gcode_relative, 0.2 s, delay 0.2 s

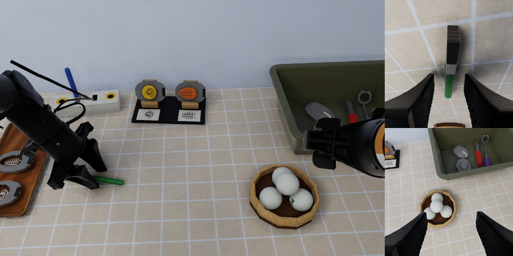R 270 -167 219, 64 -11 -76, -17 -99 -1, 65. L 382 226 16, -7 -41 -91, 99 -16 0, 35. Camera 10 27 525, 70 1 -71, -1 -100 -2

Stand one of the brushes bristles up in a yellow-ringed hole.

T1 G91 G1 X0.0 Y0.0 Z0.0 A0.0 B0.0 C0.0 S66.1
T2 G91 G1 X0.0 Y0.0 Z0.0 A0.0 B0.0 C0.0 S0.0
